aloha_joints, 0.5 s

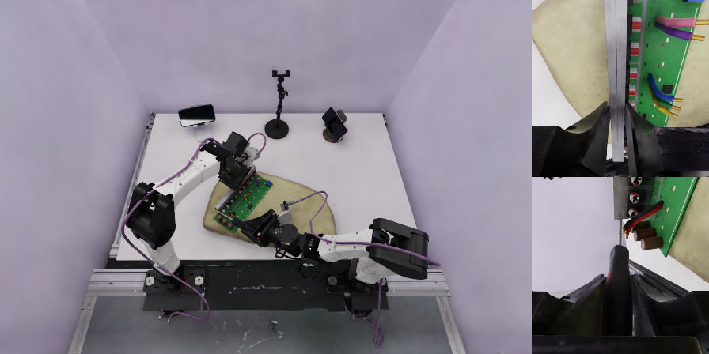R joints 71 84 24 43 18 95, 146 71 138, 58 77 -26, -15 -21 -96, 27. L joints -32 102 82 -53 2 3, 308 111 113, 25 -18 -95, -57 -82 1, 16. Camera -157 3 970, 51 0 -86, 0 -100 0
[-0.555, 1.777, 1.436, -0.925, 0.031, 0.056, 0.19, 1.248, 1.461, 0.419, 0.757, 0.310, 1.655, 0.31]

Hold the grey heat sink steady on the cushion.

[-0.563, 1.816, 1.408, -0.972, 0.044, 0.041, 0.00, 1.242, 1.449, 0.405, 0.754, 0.315, 1.655, 0.00]
